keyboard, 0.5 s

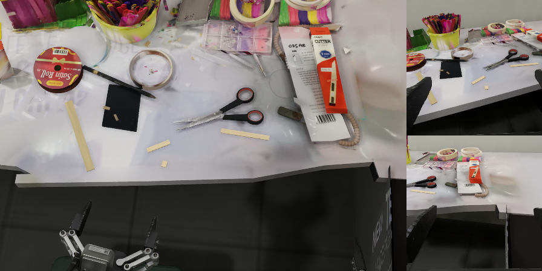R 286 975 235, -7 30 95, 100 3 6, 100. L -123 956 274, 23 28 93, 97 -2 -23, 100. Camera 1113, 0 92 38, 100 0 0

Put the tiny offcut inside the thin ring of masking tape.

L> d25 f43 w65 k20 q8 j3 x39
